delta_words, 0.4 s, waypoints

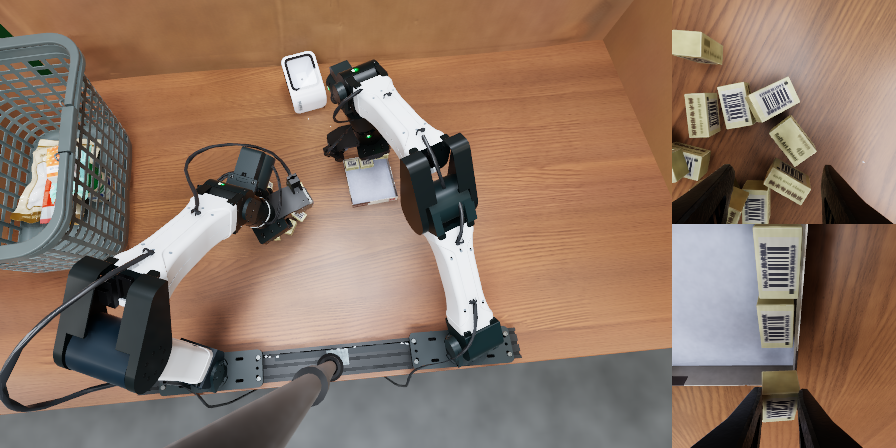R 85 767 434, 27 96 6, -17 -2 99, 19. L -132 763 265, 24 95 20, 51 5 -86, 48. Camera 824, -1 95 32, 100 1 0

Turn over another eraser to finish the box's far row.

R right 1 down 2 near 3 tipnear 1 close 11 L right 0 tipaway 0 close 1
